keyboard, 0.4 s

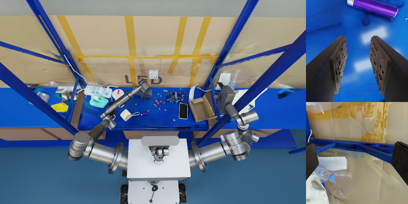R 451 891 600, -3 38 92, 2 -92 38, 78. L -57 1258 744, 3 99 10, 94 1 -33, 24. Camera 1307, 2 87 49, 100 -2 0

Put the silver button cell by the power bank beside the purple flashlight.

L> a24 r4 s18 k2 e20 j1 x1
